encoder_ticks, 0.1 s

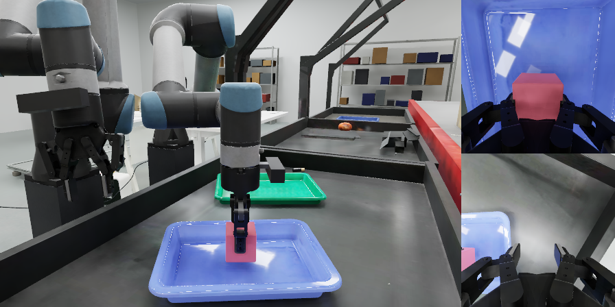R joints -230 -91 138 -147 -86 14, 375 -462 191, 17 -9 -98, -88 -45 -12, 50. L joints -233 -37 70 -124 -90 -79, 570 -281 62, 0 0 -100, 45 -89 0, 50. Camera 810 -800 370, -44 87 -23, 89 45 0
-572,1009,3615,380,1075,2203,50,-599,1630,2849,639,1023,1145,50

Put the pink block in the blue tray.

-572,1009,3615,380,1075,2203,50,-599,1635,2850,634,1024,1144,10
